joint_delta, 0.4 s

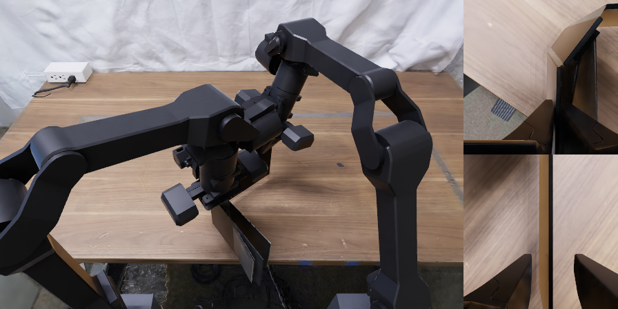R joints 23 119 114 -87 -21 -105, 334 -40 147, -17 31 -93, 79 61 6, 23. L joints -52 88 75 -75 -10 -87, 193 54 136, 16 8 -98, 57 -82 3, 2. Camera -149 17 628, 69 1 -73, 0 -100 -1

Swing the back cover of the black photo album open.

R500505488509500500499 L500500500500500500498
